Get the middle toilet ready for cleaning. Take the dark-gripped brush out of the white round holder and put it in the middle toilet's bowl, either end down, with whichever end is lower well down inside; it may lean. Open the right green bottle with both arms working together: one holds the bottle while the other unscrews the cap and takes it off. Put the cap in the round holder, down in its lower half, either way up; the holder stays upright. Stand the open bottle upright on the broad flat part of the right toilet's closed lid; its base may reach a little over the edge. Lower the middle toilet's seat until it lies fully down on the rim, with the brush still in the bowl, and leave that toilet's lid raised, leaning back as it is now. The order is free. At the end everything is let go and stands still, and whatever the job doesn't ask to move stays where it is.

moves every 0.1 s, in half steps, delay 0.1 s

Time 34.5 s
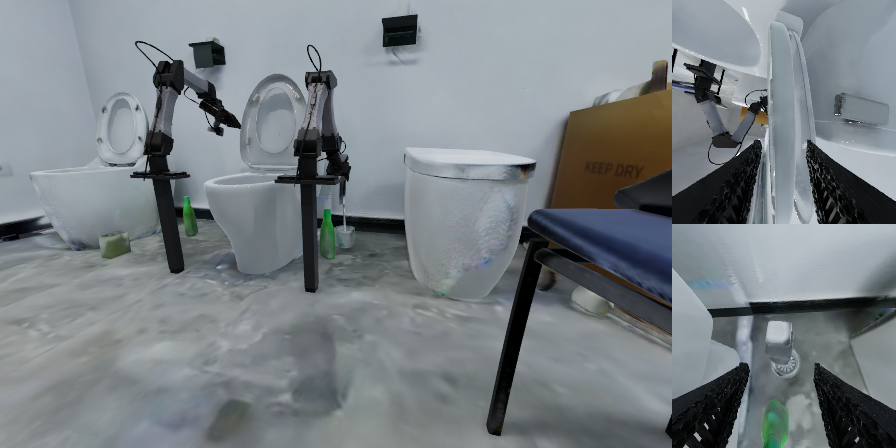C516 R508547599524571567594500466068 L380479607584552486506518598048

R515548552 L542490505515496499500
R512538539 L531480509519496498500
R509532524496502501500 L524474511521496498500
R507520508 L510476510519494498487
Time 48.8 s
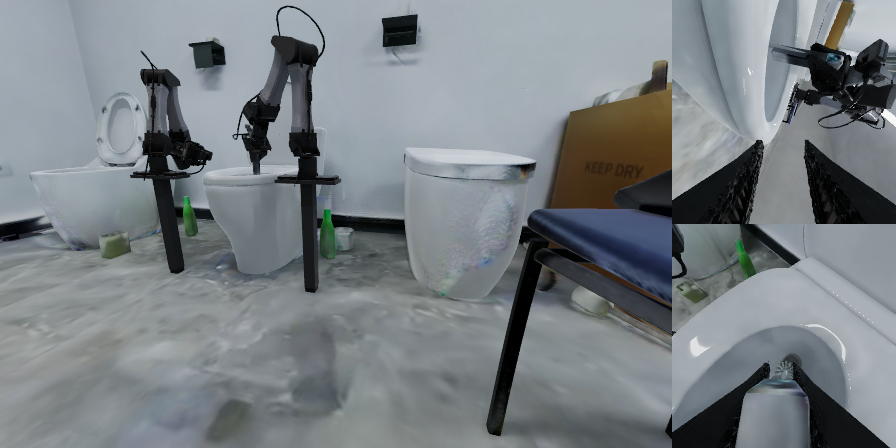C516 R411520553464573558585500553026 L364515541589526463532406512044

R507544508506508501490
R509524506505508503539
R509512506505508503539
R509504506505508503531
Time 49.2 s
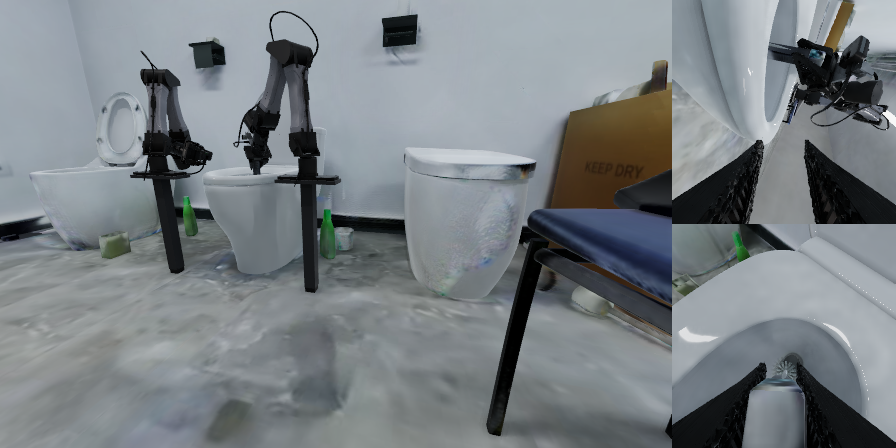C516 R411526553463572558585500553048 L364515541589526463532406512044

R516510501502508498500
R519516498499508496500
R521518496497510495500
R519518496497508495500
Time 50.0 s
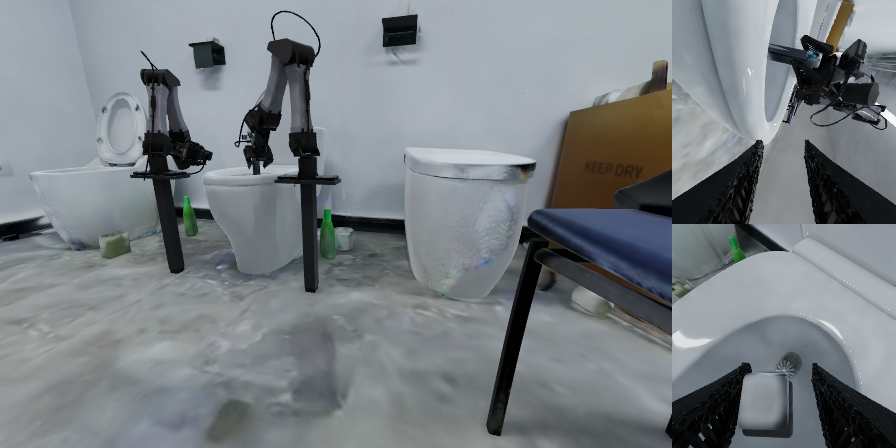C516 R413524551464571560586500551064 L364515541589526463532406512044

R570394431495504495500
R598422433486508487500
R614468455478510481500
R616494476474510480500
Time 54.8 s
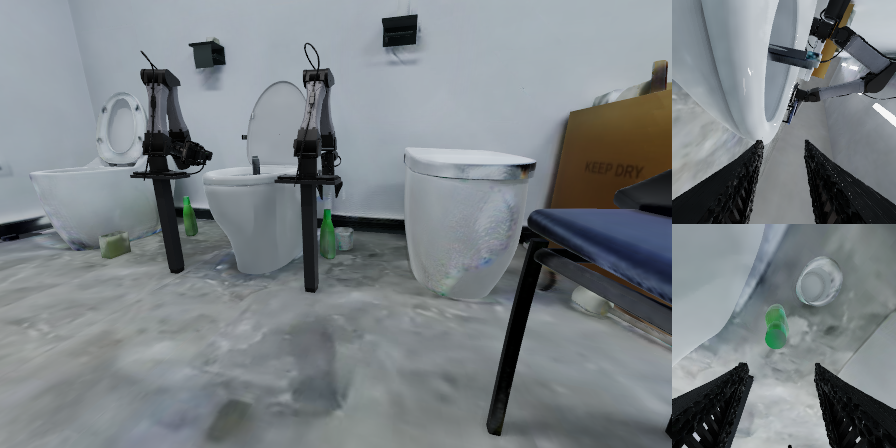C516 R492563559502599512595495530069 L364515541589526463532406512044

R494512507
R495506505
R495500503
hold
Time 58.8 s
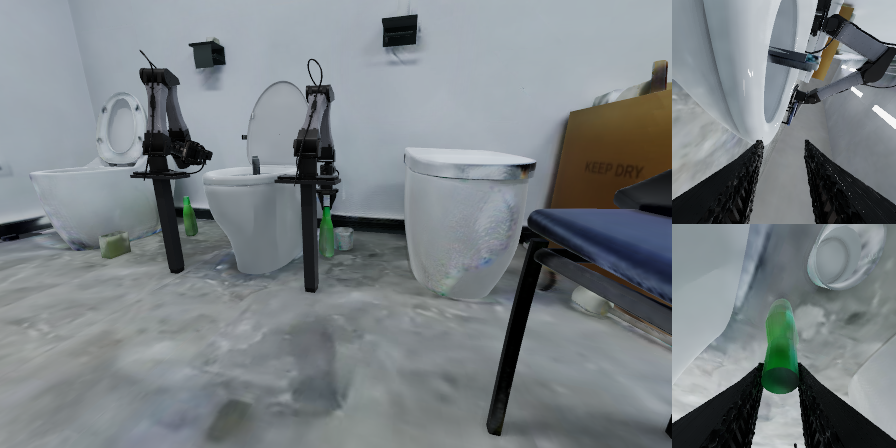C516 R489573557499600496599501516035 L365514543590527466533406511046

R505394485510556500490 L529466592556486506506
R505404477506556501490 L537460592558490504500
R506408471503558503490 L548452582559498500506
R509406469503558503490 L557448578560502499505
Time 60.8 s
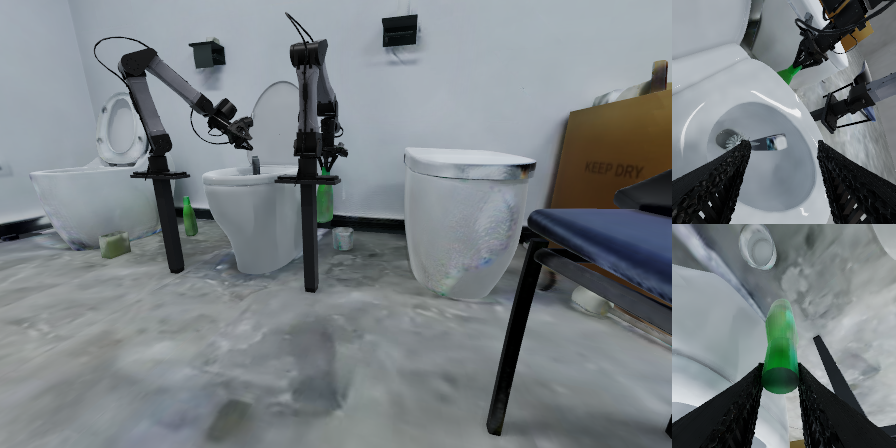C516 R489529542494600503559506420035 L411500554583554484523442422070

R506432491511530504490 L601424524551496464508
R508420491513534505490 L616424515553498462500
R510422500516526501490 L601422518547498463500
R509420504518526502490 L602418520545494461500
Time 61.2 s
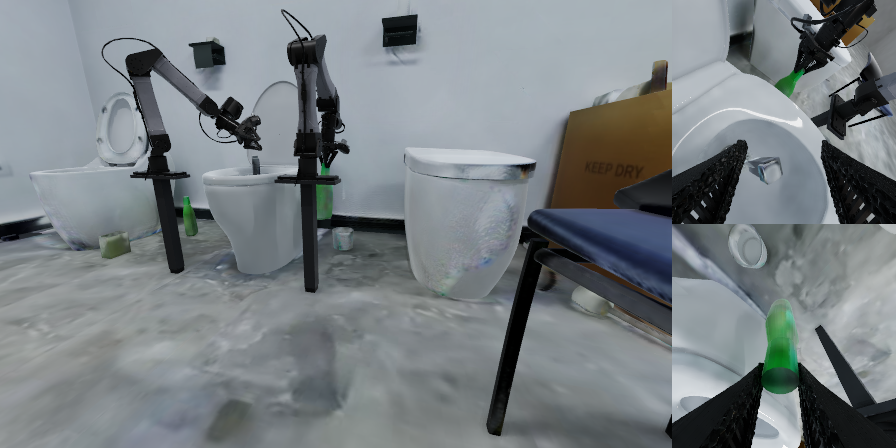C516 R489524539492600502547506412035 L421501551584553487517452414077

R510420502518528502490 L605416514548494457500
R509416496516532503490 L618416505551496454500
R507424497516526503490 L602416503544496456500
R505422497516528503490 L599414505547494455507
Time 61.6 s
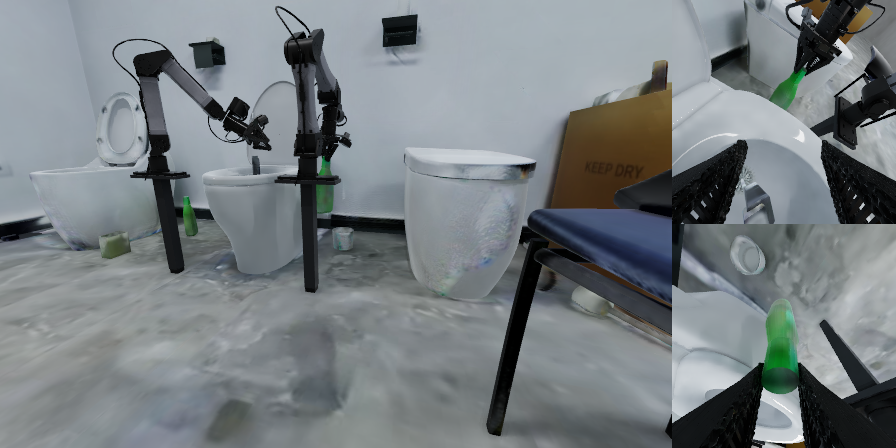C516 R490517538490599505535508407035 L432502547586550491512462408077

R505420495516530503490 L604412502549492451507
R506412491518534504490 L614418492552494448500
R505424497518526502490 L593416497543494452500
R505422495518528504490 L588418499545492450500
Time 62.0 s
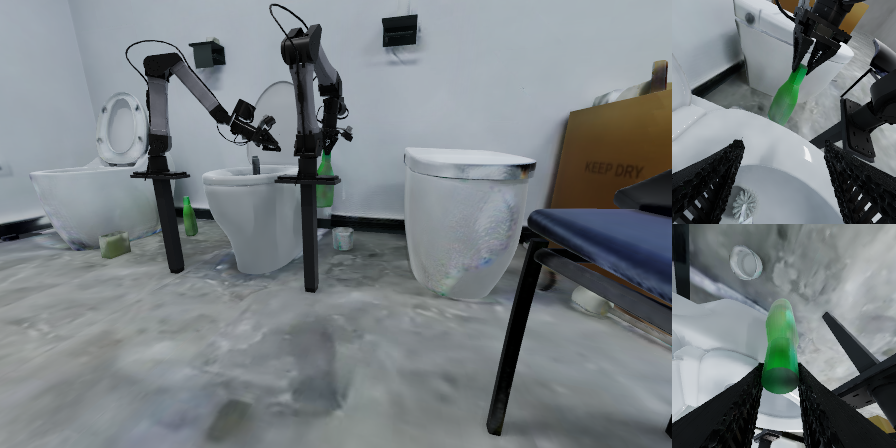C516 R490511536489599507522509403035 L442504542589546495508475404084

R504418493517532506490 L593418495548490447500
R504414489517534506490 L598424490550490447500
R503404486518538504490 L594438479554490448507
R501400484520540504490 L590442482556488447507
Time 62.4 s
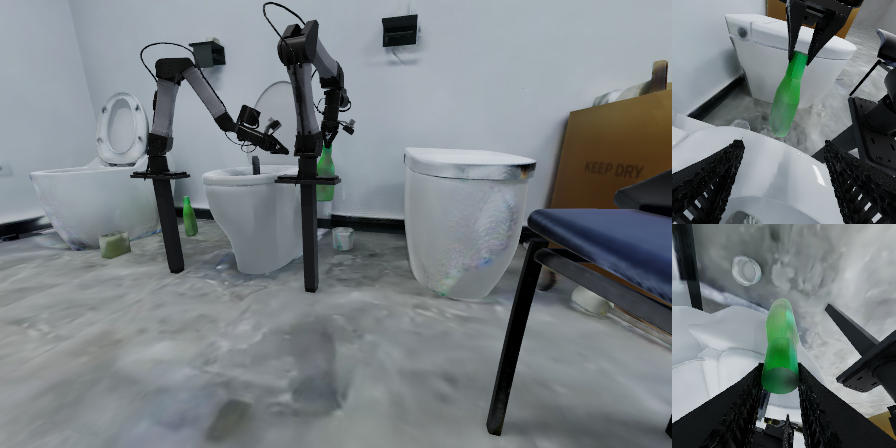C516 R491504534488599510506511401035 L451509537591540500505490401085

R499412485518536504490 L579432496550486447500
R500410482517538506490 L572440499552484448500
R498406479517542508490 L569444501555482446500
R499416484517534506490 L561436501546484448500
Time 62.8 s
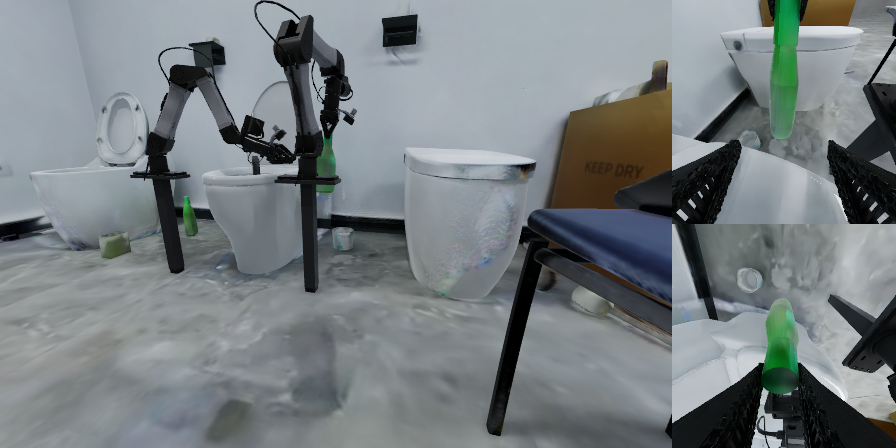C516 R492495532487598514488512402035 L459516533594534508504511401090

R496434489518522502490 L572430509532486454500
R493454494516510499490 L589412523520488455500
R492462498516506499490 L582410526515490458500
R496462501517504498490 L575428520510492465500
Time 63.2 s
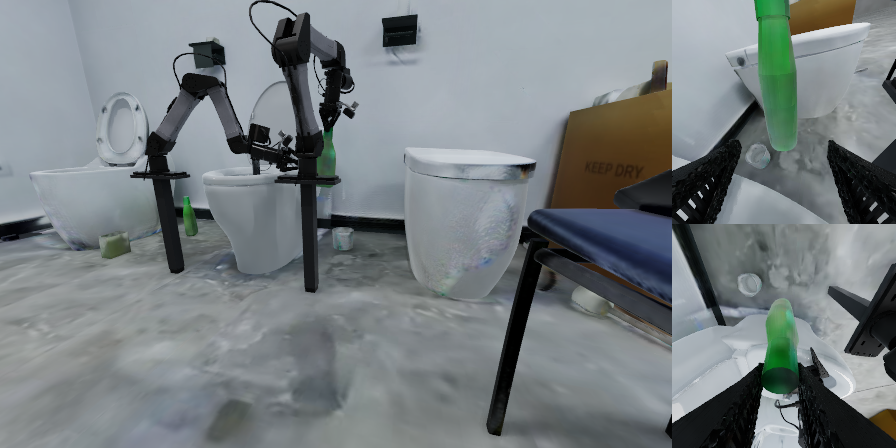C516 R492490530487598515477512403035 L467519531596527512506523403090

R497462503519502496490 L569444521508492471500
R499462506519502496490 L573450524508492473500
R499466506517502496490 L557458522507492477500
R501476506513500497490 L546462522506492481500
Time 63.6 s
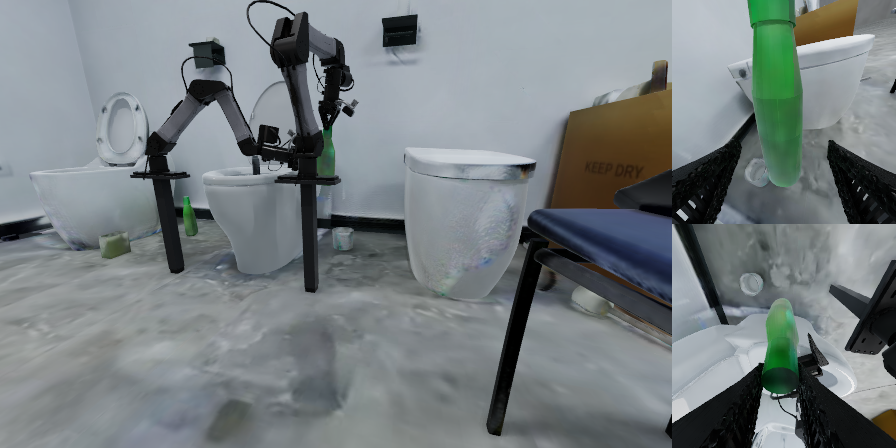C516 R492487530487597518475515404035 L479517533597519513508524403090

R501492504506500499490 L541464519506492483500
L539462519506492483500
R502502502 L535460518506492483500
R501502504 L533460517506492481500
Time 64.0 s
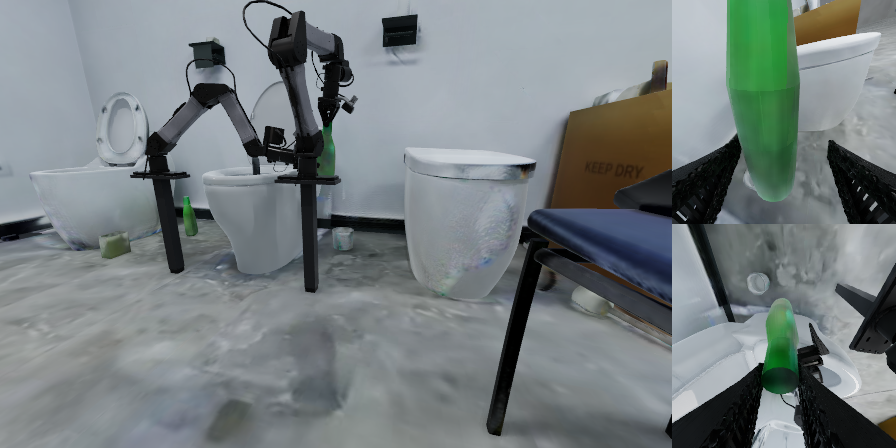C516 R492485530488597522475519405035 L483518534597519513508525403090

R501502504 L531462517504492480500
R502502502 L531462519504492480500
L531460519504492482500
L525456518504492480500
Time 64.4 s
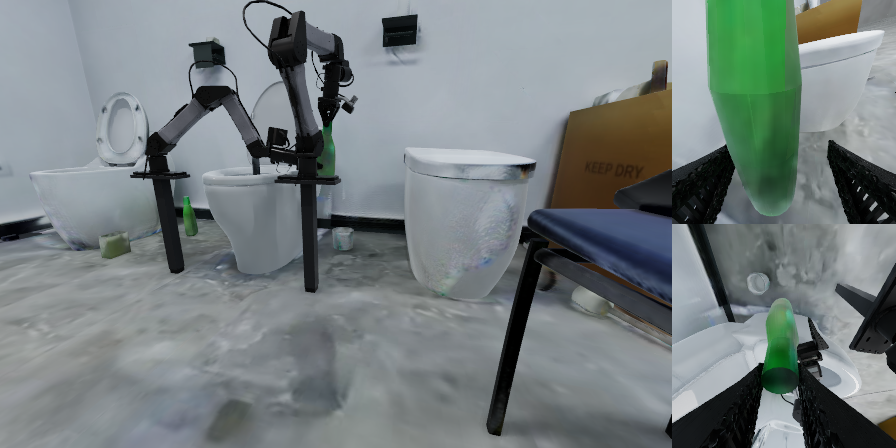C516 R492485530488597522475519405035 L486519534597520513508525403090

L519454516504492480500
L515456516504492480500
L515456516504492480500
L515456516504492480500
L515456516504492480500
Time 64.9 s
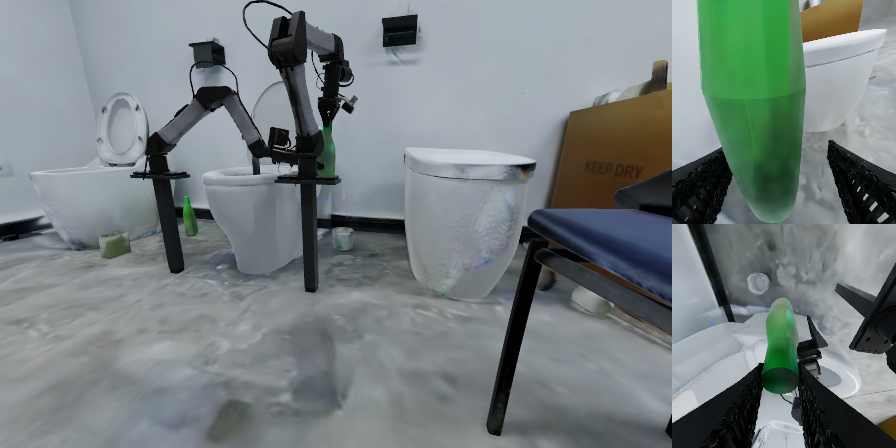C516 R492485530488597522475519405035 L487519534597520514508525404090

L512456513504494480500
L508460510504496482500
L505464507503496484500
L505468503503498486500
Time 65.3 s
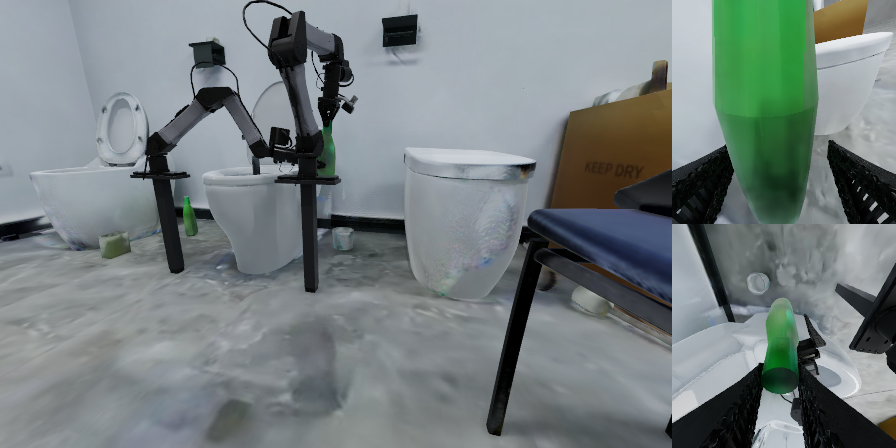C516 R492485530488597522475519405035 L489517536597517516512526404090

L504476501502500490500
L502484498501500494500
L500494498
hold
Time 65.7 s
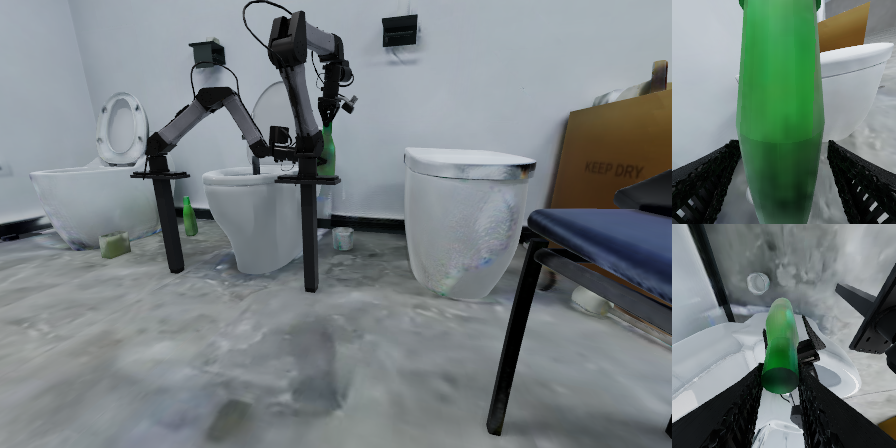C516 R492485530488597522475519405035 L489514536598511517514526404090

hold
L498502498
hold
hold
L498502498
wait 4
L500502500
L499502506
L499502504
L499500504
L499500504
L499500504
L499500504500502500460
L499500504500502500460
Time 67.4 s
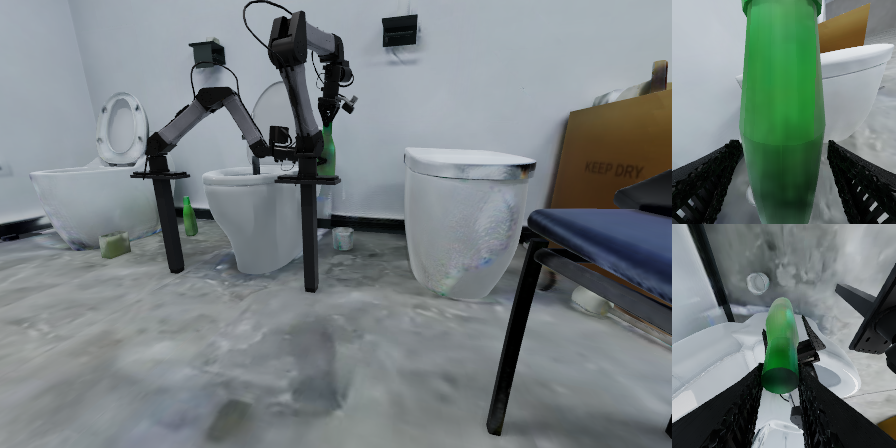C516 R492485530488597522475519405035 L489513537598511517514526404081

L499500504500502500460
L499500506500500500460
L499500506500500500460
L499500504500500500460
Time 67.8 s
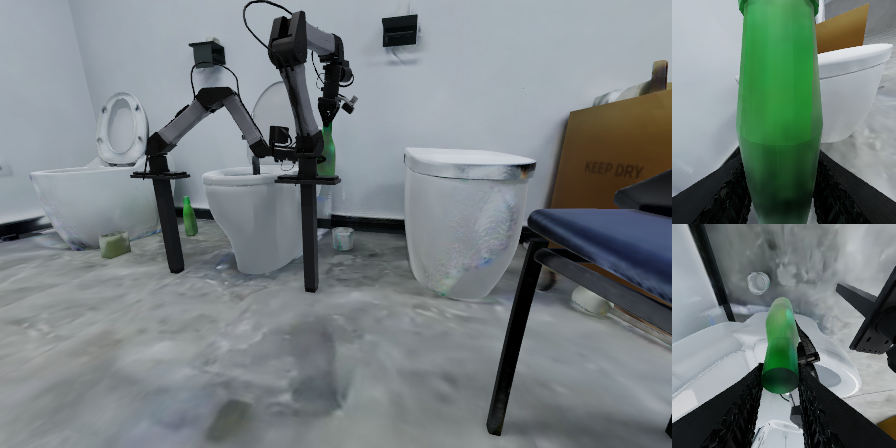C516 R492485530487597523475519405035 L489513537598511517514526404047

L499500504500500500460
L499500504500500500460
R500502498505454487490
R500502498511410476490
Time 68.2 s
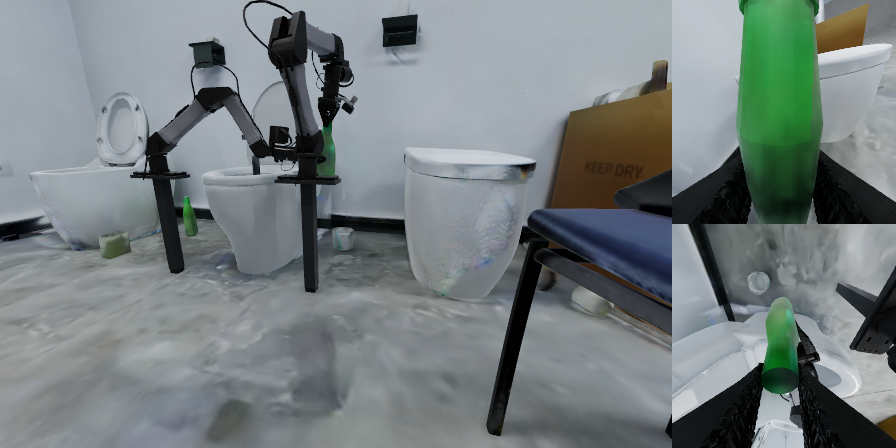C516 R492485530487597523475519405035 L489513537598511517513526404047

R500502498515372466490
R500502498519350461490
R500502498519340457490
R500502498519336457490
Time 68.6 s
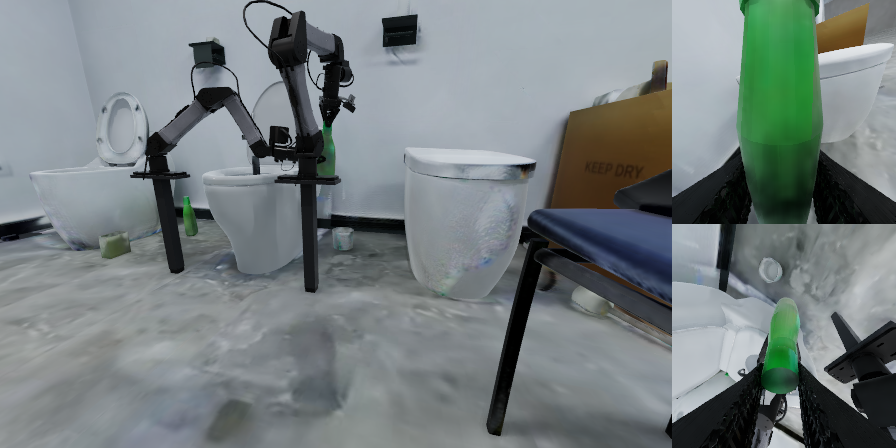C516 R492485530487596524523526406035 L489513537598511517513527405047

R501502496520334455490
R501502496520334455490
R501500496522334456490 L499500496
R498500498519334457490 L504488493
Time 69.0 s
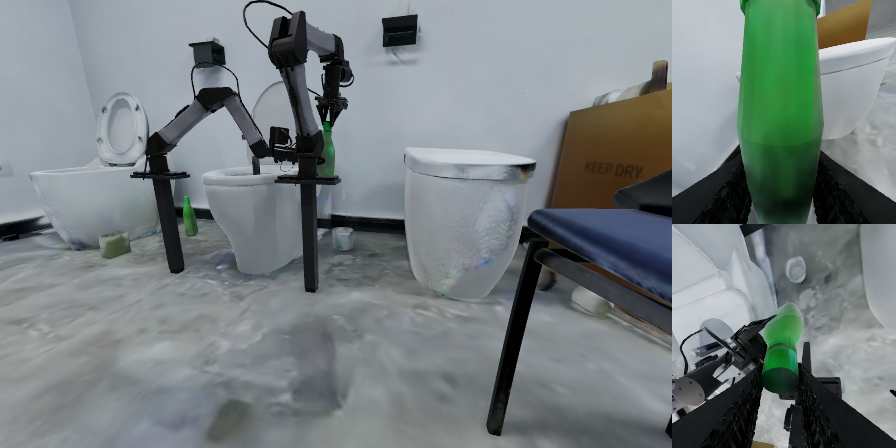C516 R492485530488596525591520463035 L488516539597515518513527405047

R495500497519332459490 L509468488500502490490
R495500495519332459490 L510454490501500484490
R498492491513378470490 L512448492502500480490
R498484489506424481490 L511450494502502480490
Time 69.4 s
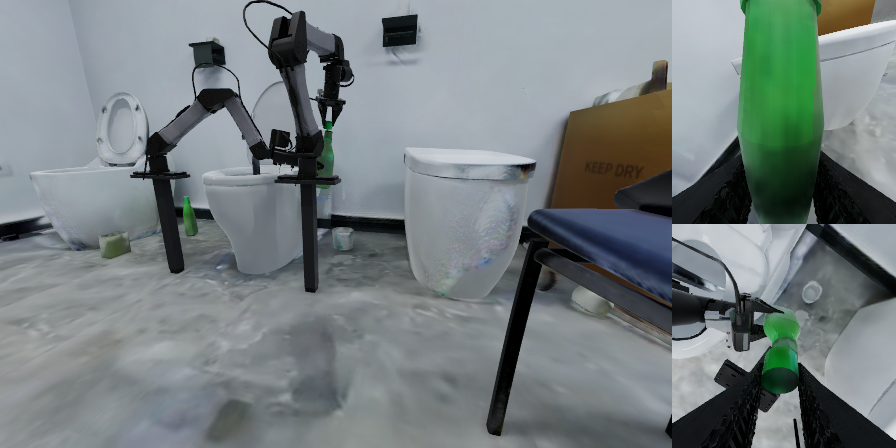C516 R493485530487596526592502540035 L487521539596520518512526404047

R497478487502460490490 L511452498502500482490
R497484485497480495490 L510452502502500482490
R496488483494490499490 L510452502502500482490
R496486481494496501490 L510452502502500480490
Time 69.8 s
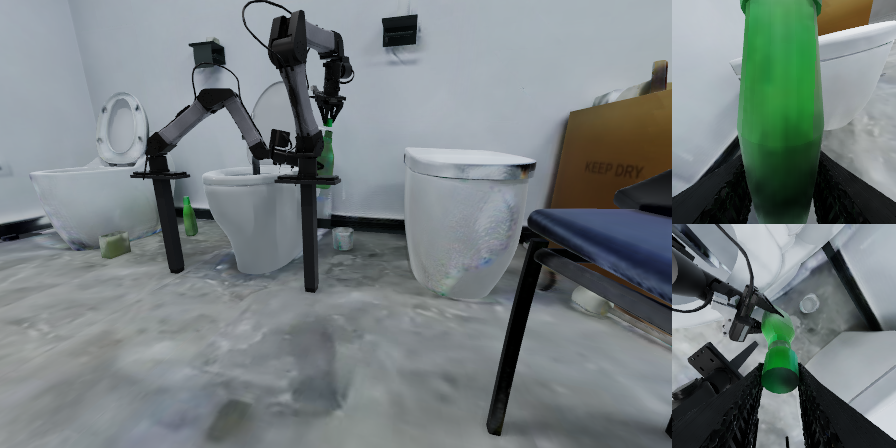C516 R493482531488595528580493560035 L487521538596520517512526404047

R496482481493498503490 L510452502502500480490
R496482481491500502490 L510452502502500482490
R494488480491500504490 L510456502502500482490
R494496482491500504490 L508462502501500486490
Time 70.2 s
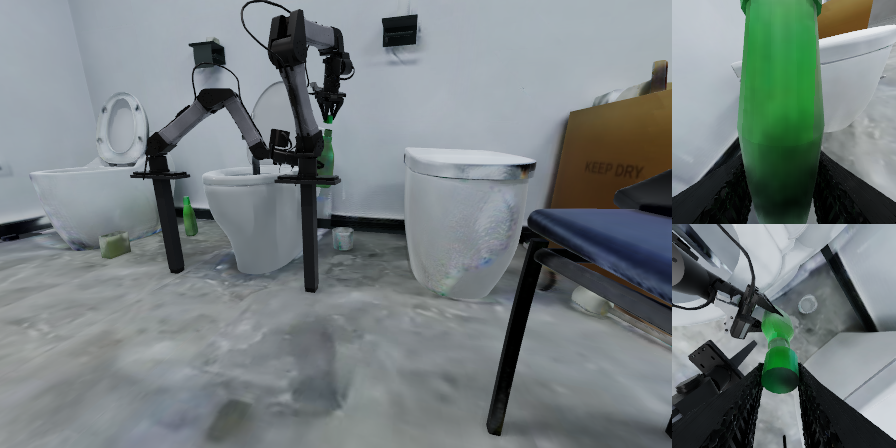C516 R493479530488595529579491561035 L488519538597518517512526404047

R496502483491500504490 L508468502501500488490
R495504485491500504490 L506476501502500492490
R495502487491500502490 L503486503
R495502487491500504490 L502494500
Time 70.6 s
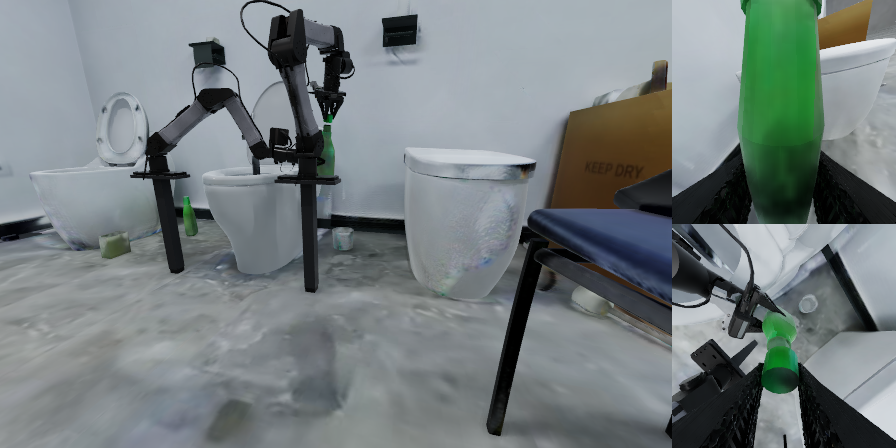C516 R493479530488595528579492561035 L488516538598513518514526404047

R496502489493500503490
R498502491
R499502494
hold
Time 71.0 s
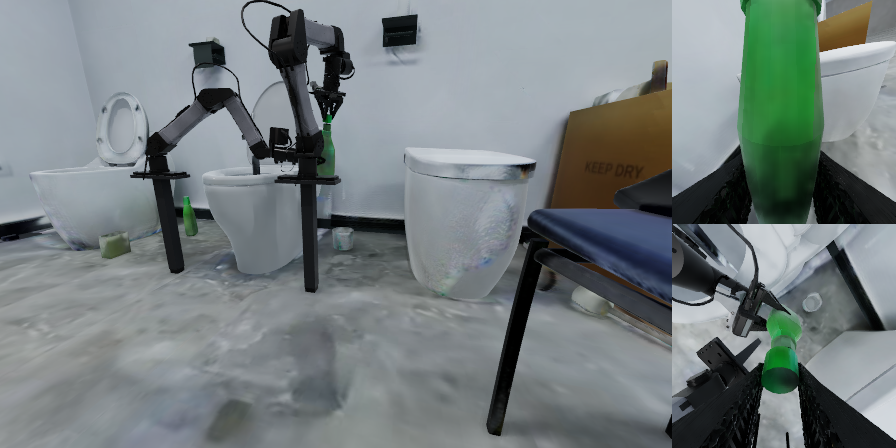C516 R493479528486596526579495561035 L489515538598511518514526404047

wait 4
L500504502
R525496518498508500490 L498512502
R550492535498514500490 L497518503
R546494534498514500490 L498518502
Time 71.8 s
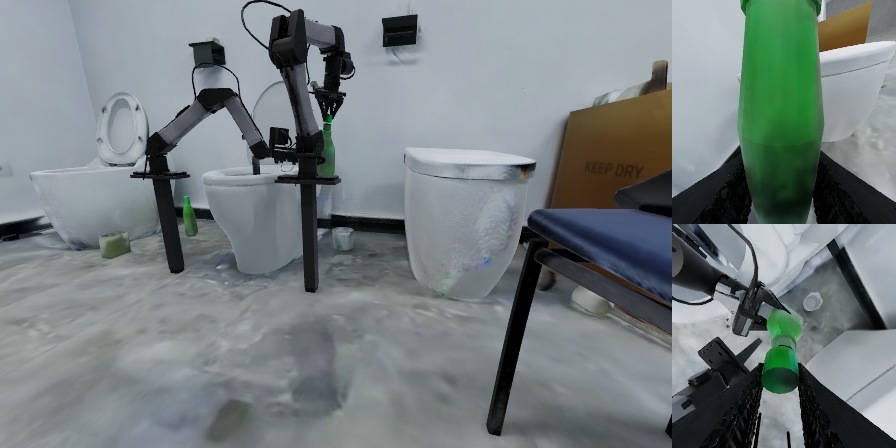C516 R494479529486596525580496560035 L489515538598511518514526405047

R548500543498516500490 L498518502
R550502554500520498490 L498518500
R567502570503526497490 L498518500
R553506556503522497490 L498518498
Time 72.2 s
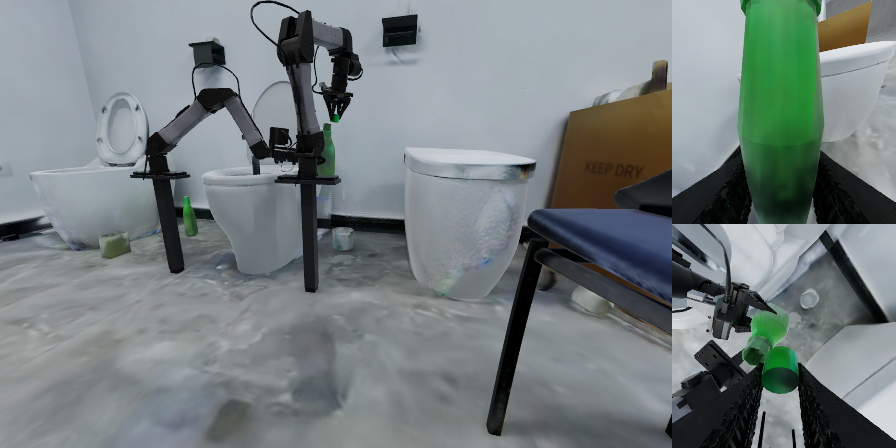C516 R501479535486596523584499555035 L489515538598511518514526405047

R546516561503524495490 L494506499496500499490
R543522568503526495490 L492490498494498499490
R545530583501530494490 L488472499493498496490
R540526572503524495490 L487472501493498496490
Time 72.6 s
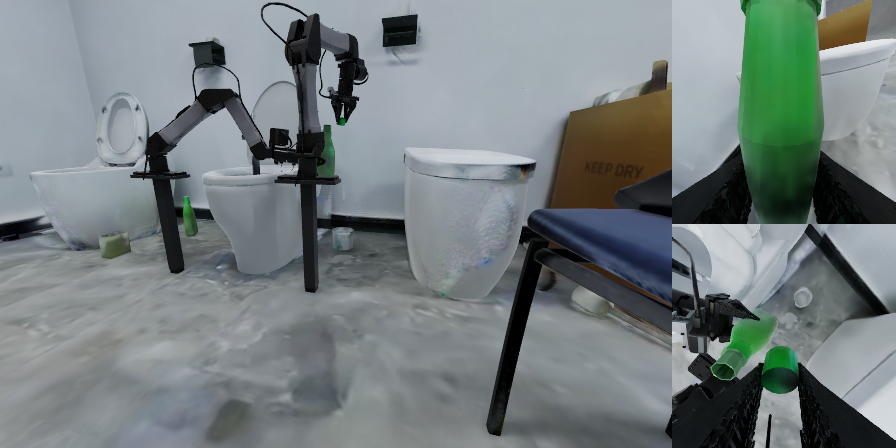C516 R506481541487596523588500547035 L489516538598512518514526405047

R535528575503524495490 L483454504489496494490
R534528579504526493490 L476434505486496491490
R537536592504528493490 L472414506484494490490
R531532576504522493490 L476404505486494487490
